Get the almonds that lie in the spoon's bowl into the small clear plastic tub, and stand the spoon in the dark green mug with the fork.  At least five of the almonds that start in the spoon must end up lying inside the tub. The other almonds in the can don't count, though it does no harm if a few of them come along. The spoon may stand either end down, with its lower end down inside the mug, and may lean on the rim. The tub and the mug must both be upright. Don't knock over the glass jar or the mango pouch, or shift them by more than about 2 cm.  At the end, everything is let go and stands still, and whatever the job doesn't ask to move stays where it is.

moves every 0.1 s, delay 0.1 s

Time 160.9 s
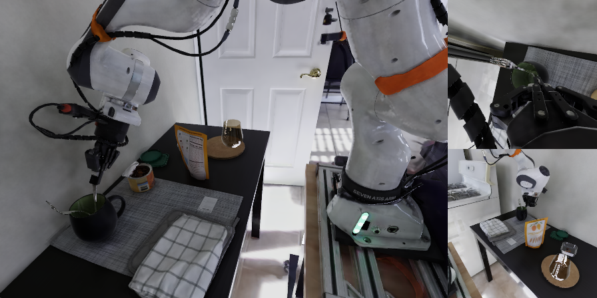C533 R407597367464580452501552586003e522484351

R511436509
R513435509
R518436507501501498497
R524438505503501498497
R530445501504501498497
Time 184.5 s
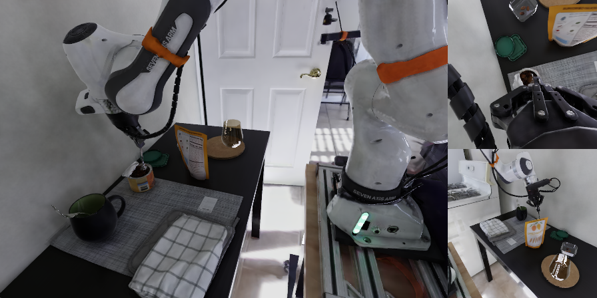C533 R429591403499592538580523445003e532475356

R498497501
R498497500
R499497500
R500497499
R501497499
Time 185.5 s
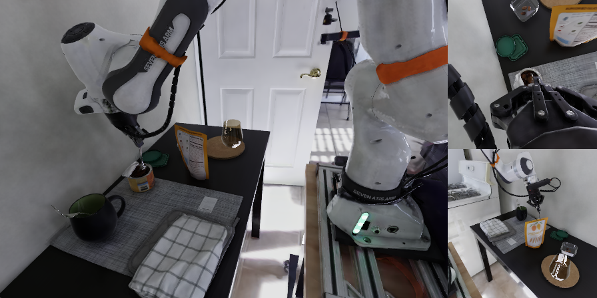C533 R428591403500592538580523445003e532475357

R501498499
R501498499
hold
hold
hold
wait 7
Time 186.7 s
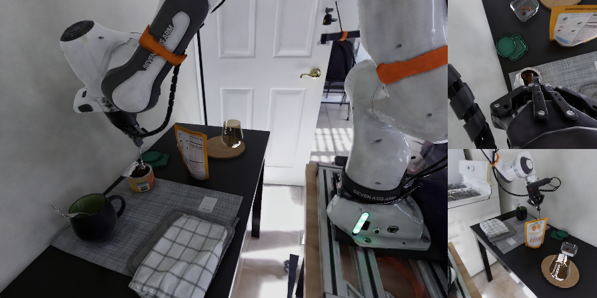C533 R428591403500593538580523445003e532475357

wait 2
R502502500
R502502500
R502502500
R501502500
R500502500
hold
R499502500
R499502500
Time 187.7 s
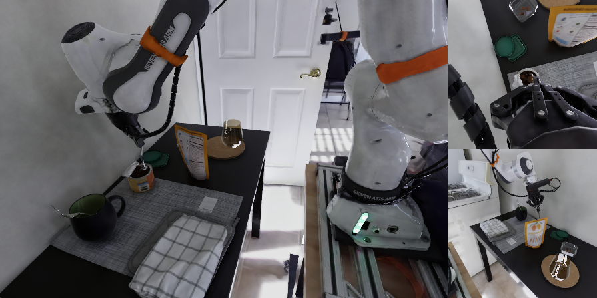C533 R429591403500593538580522445003e532475357

R499502500
R499502500
R499502500
R499502500
R499502500
R499502501
R499502501
R499502501
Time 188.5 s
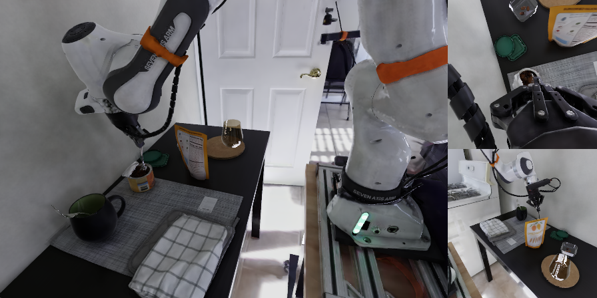C533 R429591403500593538580522445003e532475357

R500500500
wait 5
R501500500501500501497
hold
R501500500502500502497
hold
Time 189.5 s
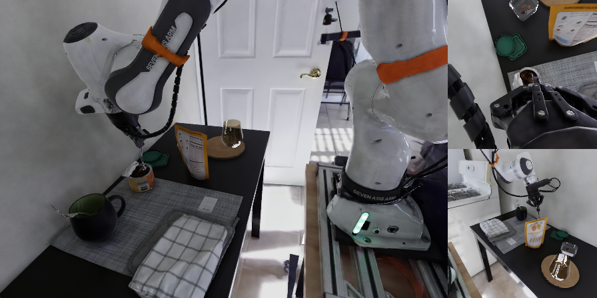C533 R429591403499593538581523445003e532474357

R501500500
R501500500502501502497
hold
R501500500502501502497
hold
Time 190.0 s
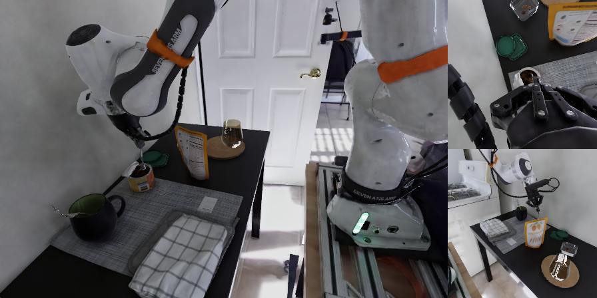C533 R429592402497592539580526445003e533474356

R501500501502500502497
R501500501
R501500500
R501500499501500502497
hold
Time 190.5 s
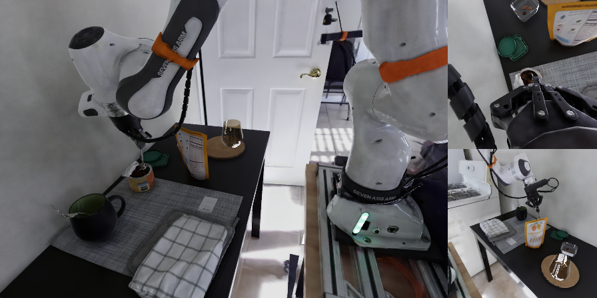C533 R430592402495591541579528446003e534473356

R501500499501500502497
R501500499501500502497
hold
R501500500501500502497
R500500500502500502497
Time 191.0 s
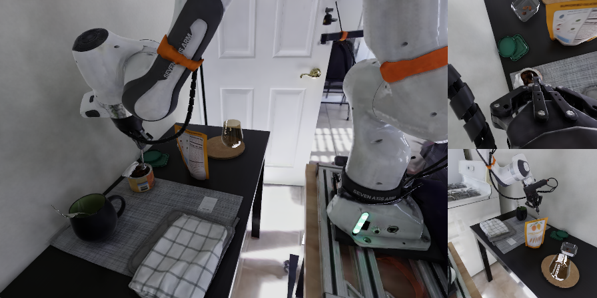C533 R430592402493591542578531446003e534473356

R501501500
R501500499502500502497
R500500499
R500500500
hold
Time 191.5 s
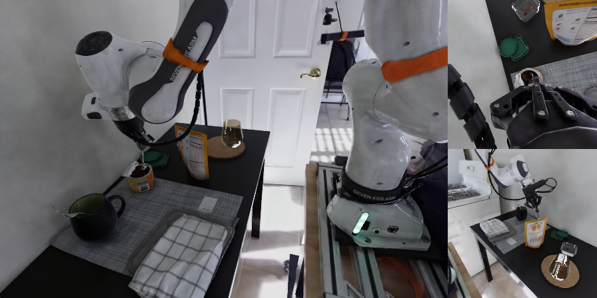C533 R431593402492589544578533447003e535473355

hold
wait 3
R501501500500500501497
R503503500
R504503499501500502497
R504503498
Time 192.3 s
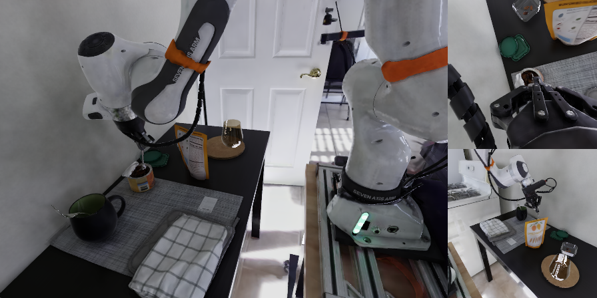C533 R431593402490589544577535447003e535472355

R504503498502500502497
R504503498
R504503498501500502497
R504503498501500502497
R503503498501499502497
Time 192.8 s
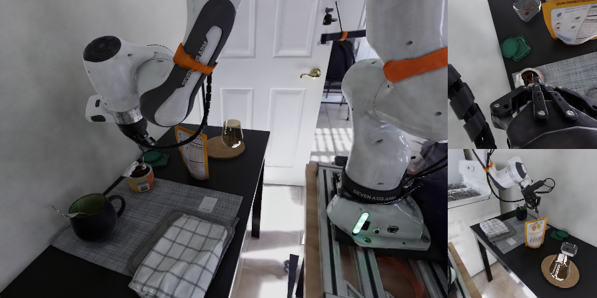C533 R431593401487588546576538448003e536472355

R503503499501499502497
R502503499501500502497
R502503499501500502497
R502503499502500502497
R502503499
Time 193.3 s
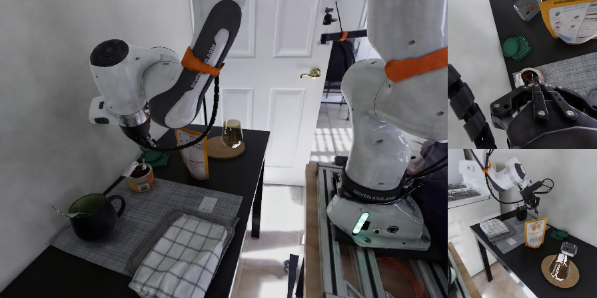C533 R432594401484587548576542449003e537471354

R502503499502500502497
R502503499
R502503500501500502497
R502503500501499502497
R501503500501499502497
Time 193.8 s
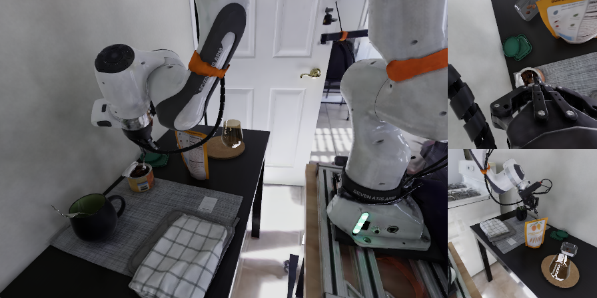C533 R432595400482585549574545451003e537471354

R502503500501500502497
R502503500502500502497
R501503500
R501502500502500502497
R500501500502500502497
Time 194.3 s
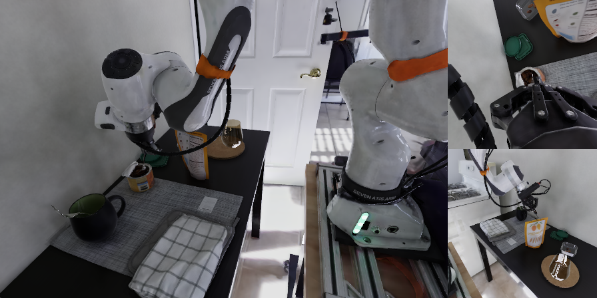C533 R433595400479583551573548452003e538471353

R499501501
R498499501
R498499502
R497499502
R497499502
R497499502
R497499502
R497499502
R497499502
R497499502
R497499502
R498499502
R498499502
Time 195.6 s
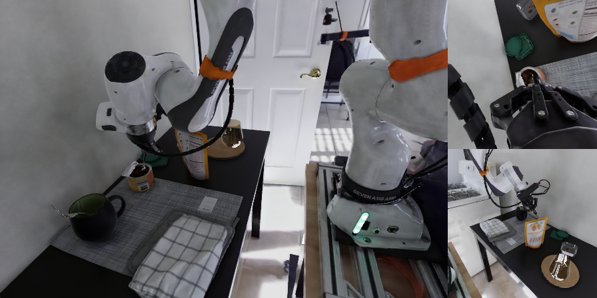C533 R433595400477583552573550453003e538471353

hold
hold
hold
hold
hold
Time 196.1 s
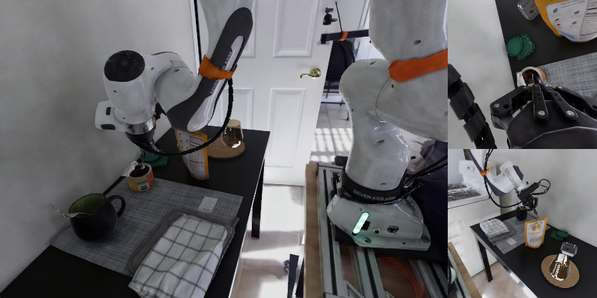C533 R432595400477582552572550453003e538471353

hold
hold
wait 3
R501500499
R502501499
R503501499
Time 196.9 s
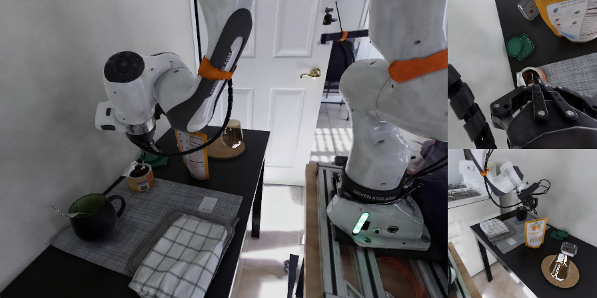C533 R432595400477582552573550453003e538471353

R504501498
R504501498
R504502498
R504502498
R504503498
R504503498
R504504498
R504504498
R504505498
R504505498
R504505498
R504505498
R504505498
R500500500
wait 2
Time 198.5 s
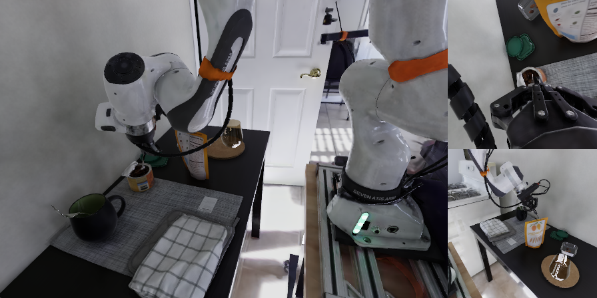C533 R432596400477582552573550453003e537471353

hold
R502502500500500500497
R504503499501500501497
R505504499
R506504498502500502497
R506504498501500503497
R506504498501500503497
R506504498501500503497
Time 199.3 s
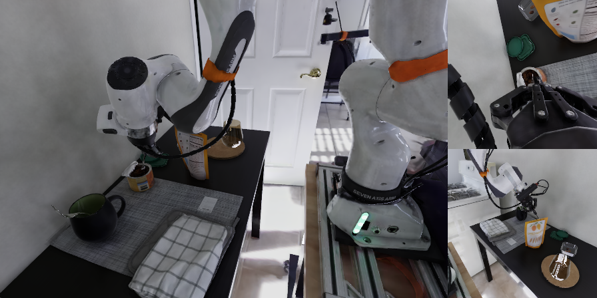C533 R433596400476580554572553454003e537471352

R506504498501500503497
R505504498501500503497
R505504498500499503497
R505504498500499503497
R504504498500499504497
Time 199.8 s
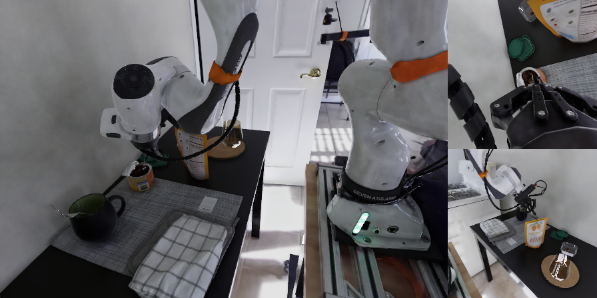C533 R434597399474578557570556456003e538471351

R505504498500499504497
R504504497500499504497
R504503497500499503497
R504503497500499503497
R504503497500499503497
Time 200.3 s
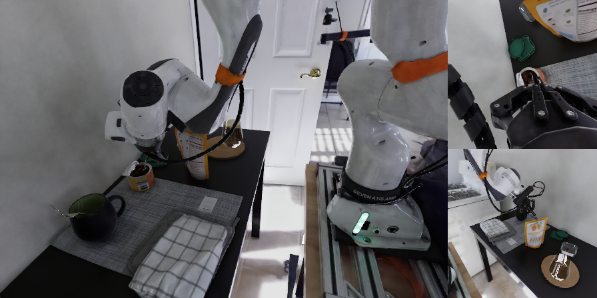C533 R435598399471576558568560457003e538471351

R504503497500500503497
R504503497500500503497
R504504497500499503497
R504504497500499503497
R504504497500499503497
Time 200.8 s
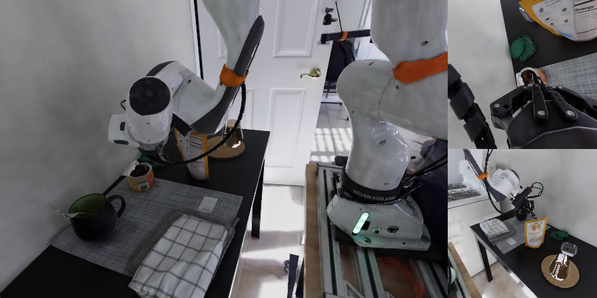C533 R436599398468574560566563458003e538471350

R504503497500499503497
R503503497500499504497
R502502497
R501500497
R500499498
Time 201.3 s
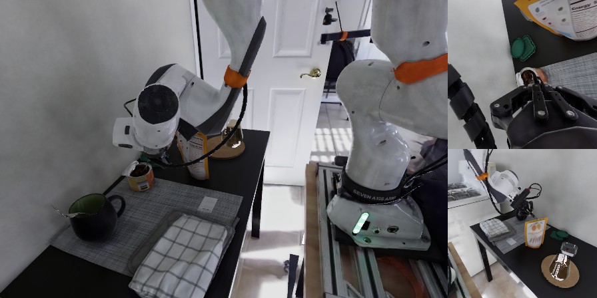C533 R437600398466571561564566459003e538471349

R500499498
R500499498
R500499498
R500499498
R500499498
R500499498
R500499498
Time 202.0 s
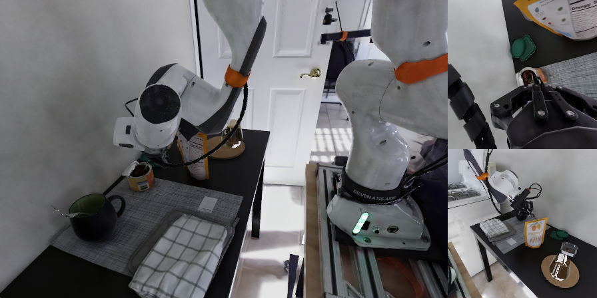C533 R437600398465571561563566459003e538471349

R500499498
R500499498
hold
hold
hold
